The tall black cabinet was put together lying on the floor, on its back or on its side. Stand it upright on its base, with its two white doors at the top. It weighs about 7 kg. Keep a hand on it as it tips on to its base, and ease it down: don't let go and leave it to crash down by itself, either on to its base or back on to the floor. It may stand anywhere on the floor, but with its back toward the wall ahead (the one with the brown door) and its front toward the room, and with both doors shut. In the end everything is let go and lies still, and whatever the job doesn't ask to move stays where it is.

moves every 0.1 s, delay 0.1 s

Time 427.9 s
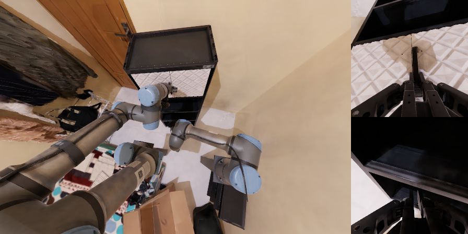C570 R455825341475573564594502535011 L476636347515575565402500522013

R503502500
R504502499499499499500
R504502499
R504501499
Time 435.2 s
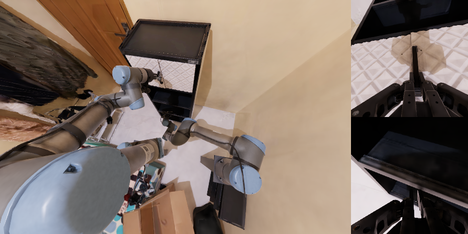C570 R436827371492578563599501512011 L457635371531573561411500545012

R499499504 L498503501499501500490
R500500504500501500500 L498503501
R500500503 L499503501
R500500502 L500503500
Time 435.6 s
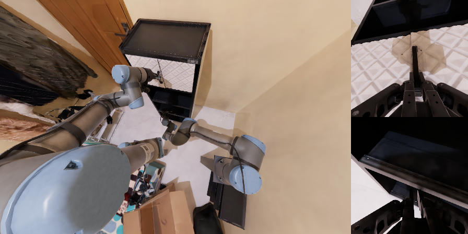C570 R436826372492578563599501512011 L456634371531574560411500546012

L500503499
L499503499
L500503499
L500503499
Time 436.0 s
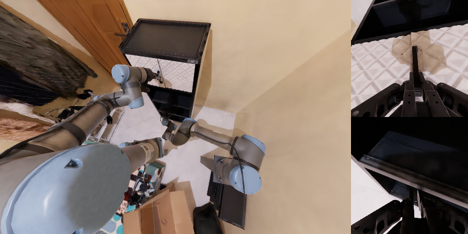C570 R436827373492578563599501512011 L456635372531574560411500546012

L500503499
L500503499
L500502499
hold
hold
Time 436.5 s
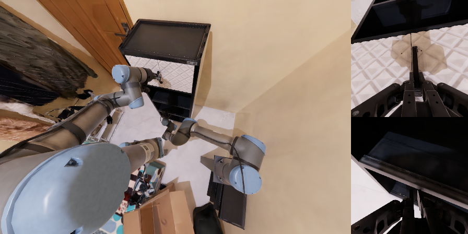C570 R436827373492578563599501511011 L456635372531574560411500546013

hold
hold
R503500497
R505501494
R507501489 L500500499
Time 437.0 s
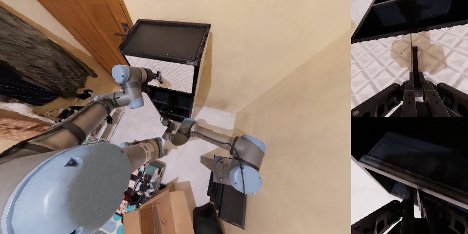C570 R438827372493578563599500511011 L456635371531574560411500545013

R505500488 L500500498
R504500490
R504500491 L500500498
R505500490 L500500498
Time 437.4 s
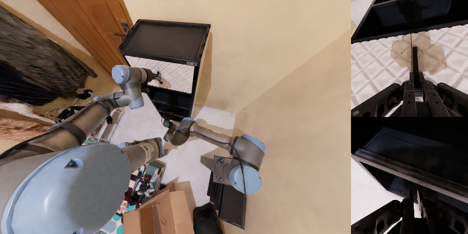C570 R440828368493578563599501511011 L456635371531574560411500546013

R507500488 L500501497501500499490
R508501489 L500501497
R509501490 L499501496
R510501491 L499501495
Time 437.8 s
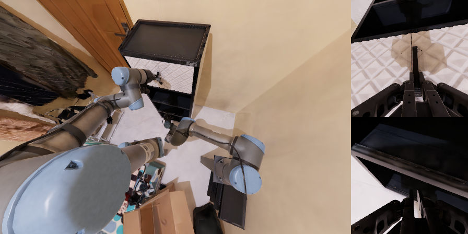C570 R444829364493578563599500511011 L456636370531573560411501545013

R510501491500500501515 L499501495
R510501490500500501515 L499501496501500500490
R510501490500500500515 L500501496
R507500492 L500501497
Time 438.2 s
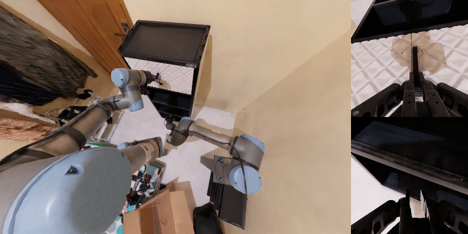C570 R449830361493578563599501511026 L455636368531573561411500545013

R507501493500500500516 L500501497
R508501492500500501515 L499501497
R510502490500500501515 L499501496
R509501491 L500501497
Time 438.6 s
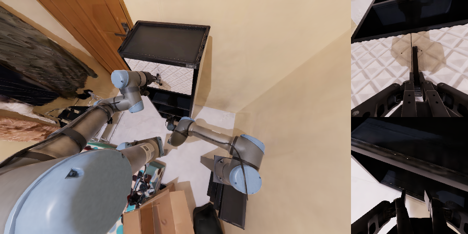C570 R452830359493578563599501510040 L455636368531573561411500545013

R509501491500499500516 L500501498
R509501491500499500516 L500500498
R510501490500499500515 L500501497501501500490
R510501490 L500501497
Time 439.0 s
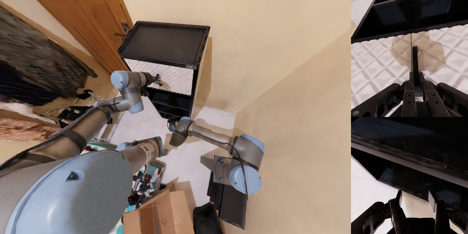C570 R457831355493578563599501511057 L455637367531573561411500545013

R506500493
R505500494500500500515
R505501494500500500515 L500500499
R508501492500500501515
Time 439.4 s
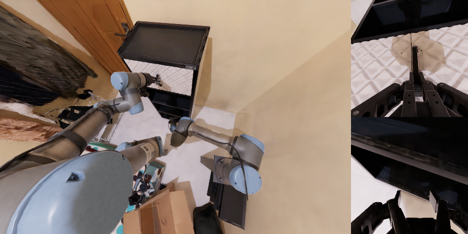C570 R461832353493578563599500511069 L455637366532572561411500546013

R507501493
R508502493
R507502493 L500500499
R504502494
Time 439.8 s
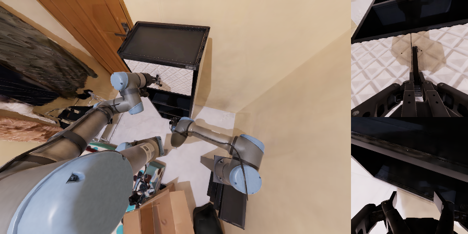C570 R464832351492577563599501511072 L455637366532572561411500546013

R504502494500500500516
R503501495500500500516
R505501495500500500515
R504501495
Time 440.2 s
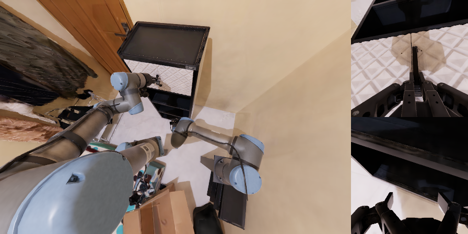C570 R466833350493577563599501510088 L455637366532572561411500546013

R503501496
R503501496
R503501496
R502501496
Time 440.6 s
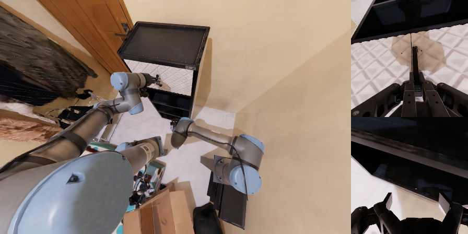C570 R467833349492577563599501510088 L455637366532572561411500546013

R502501497
R502501497
R502501497
R502501497
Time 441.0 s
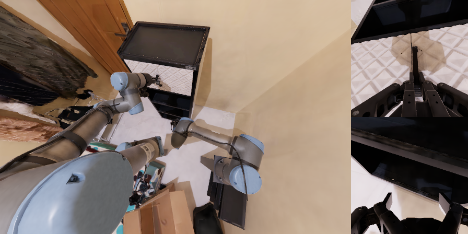C570 R468833348492577563599501510088 L455637366532572561411500546013

R502501497
R502501497
R502501497
R501501497
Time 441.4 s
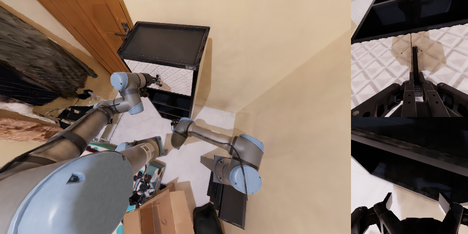C570 R469833348492577563599501510088 L455637366532572561411500546013

R501501497
R501501497
R502501497
R502501497
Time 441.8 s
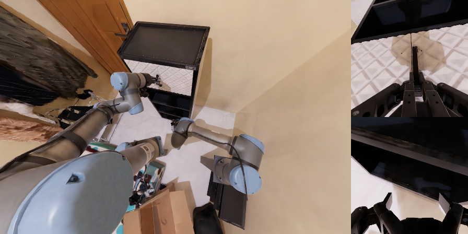C570 R469834347492577563599501510088 L455637366532572561411500546013

R501500497
R500500498
hold
R498500499
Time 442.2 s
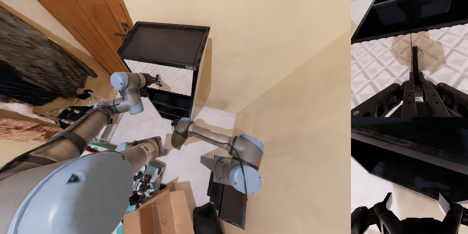C570 R470834346493577563599501510088 L455637366532572561411500546013

R498500499
R498500499
hold
hold
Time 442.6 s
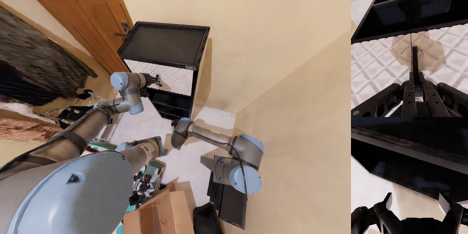C570 R470834346492577563599501510088 L455637366532572561411500546013

L500500499
L500500498
L500500498
L500500498
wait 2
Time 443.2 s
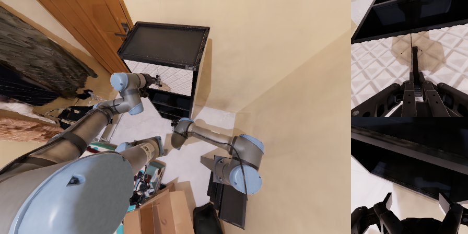C570 R470834346492577563599501511088 L454637365532572561411500546013

L500500500501500499517
L500500500501500499517
L500500500501500500517
L499500500500500500508
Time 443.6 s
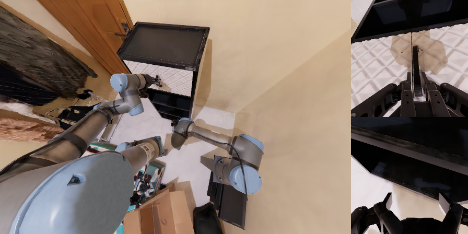C570 R470834346492577563599501511088 L455637365532572562411500546030

L499500500
hold
hold
hold
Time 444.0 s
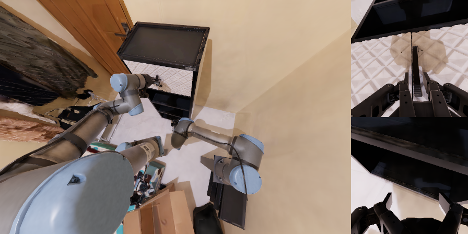C570 R470834346492577563599501511088 L454637365532572562411500546029

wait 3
L500499500
L499498499
L499497497
L498496496
L498494493500499501506
L497491491500499501506
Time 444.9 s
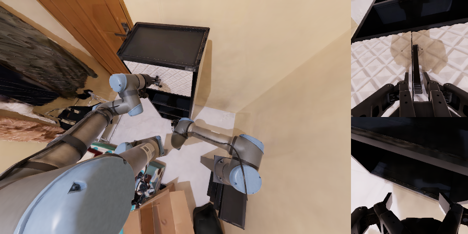C570 R470834346492577563599501511088 L454636364532572562411500546030

L497493492500500500505
L497492493500500500522
L497490493500500500522
L497486492500500500521
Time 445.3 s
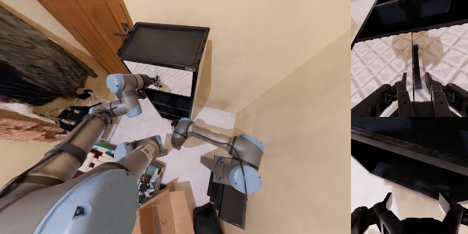C570 R470834346492577563599501511088 L453633361532572562411500546050

L497485492500500500507
L497486492
L497487493
L496488494500500500530
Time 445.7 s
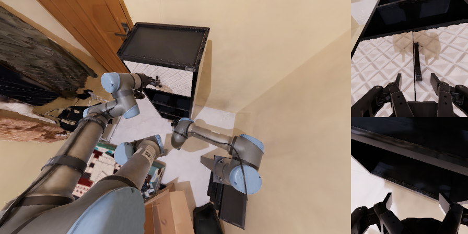C570 R470834346492577563599501511088 L453628358532572562411500546057

L497486494500500500530
L497485493500500500529
L497484493500500500515
L497485493
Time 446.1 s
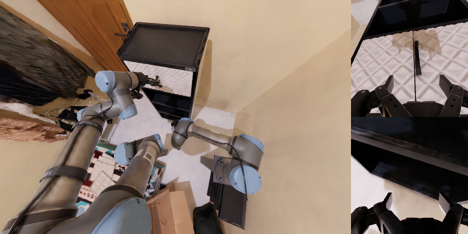C570 R470834346492577563599501511088 L452624356532572561411500546087

L497484493
L498487494
L498486495
L498486495
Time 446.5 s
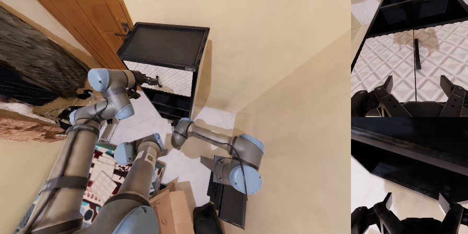C570 R470834346492577563599501511088 L451619353532572561411501546088

L497484495
L497484495
L498487496
L499492497
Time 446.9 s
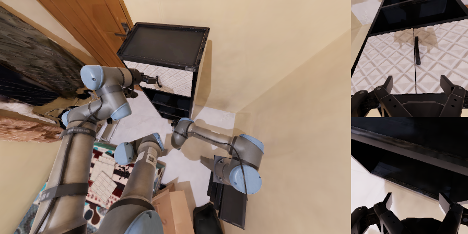C570 R470834346492577563599501511088 L450613351532572561411501546088

L499498499
hold
hold
hold
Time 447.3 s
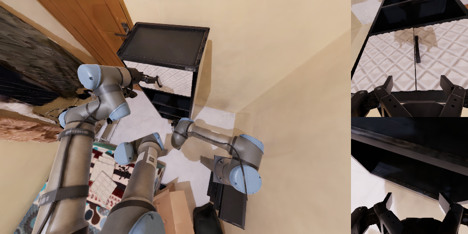C570 R470834346492577563599501511088 L450612351532572561411501546088

hold
hold
hold
hold
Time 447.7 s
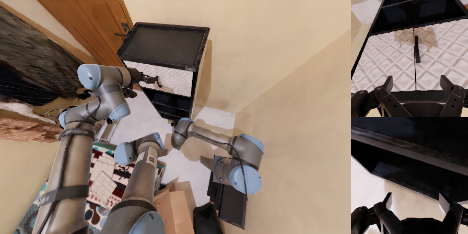C570 R470834346492577563599501511088 L450612351532572561411500546088

hold
hold
hold
hold
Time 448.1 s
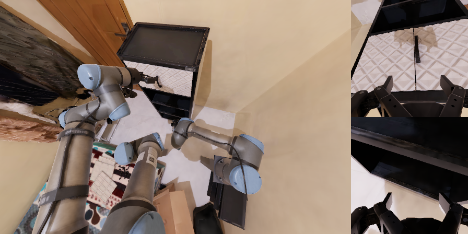C570 R470834346492577563599501511088 L450612351532572561411500546088

hold
hold
hold
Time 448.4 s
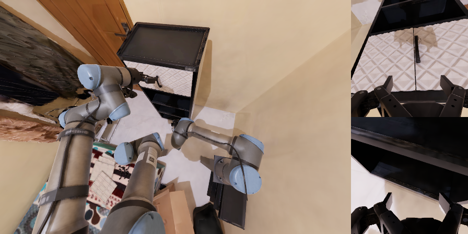C570 R470834346492577563599501511088 L450612351532572561411500546088

hold
hold
hold
hold
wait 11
done
